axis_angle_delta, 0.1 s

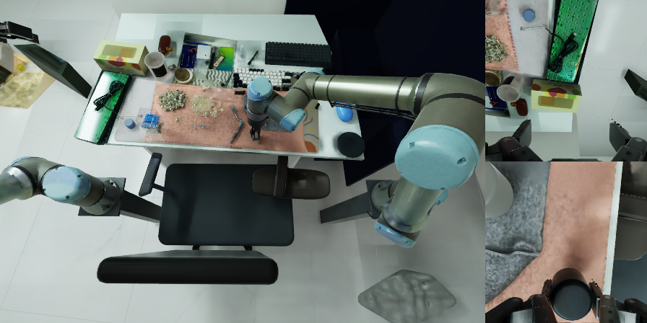R 268 -37 51, 0 0 -100, -100 0 0, 45. L 374 657 431, 52 -1 -86, 0 100 -1, 88. Camera -176 15 957, 33 0 -94, 1 -100 0

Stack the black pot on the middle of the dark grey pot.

right position: 5.6 -5.2 3.5; rotation: 0.00 -0.01 -1.00 7.1; gripper: 0.5
